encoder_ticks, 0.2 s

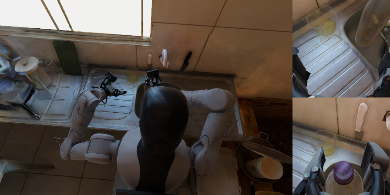R joints 47 -81 -45 -114 72 36 -46, 520 48 221, 90 40 -17, 41 -91 0, 65. L joints 82 -45 -109 -131 21 -13 -65, 427 243 198, 72 -53 -46, -60 -80 -2, 120. Camera -122 36 1106, 47 2 -88, 9 -100 2
2585,1131,1541,753,2865,2459,1525,65,2984,1536,812,561,2284,1905,1305,120

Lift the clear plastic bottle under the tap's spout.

2585,1130,1540,754,2865,2459,1527,61,2984,1536,812,561,2284,1905,1305,120
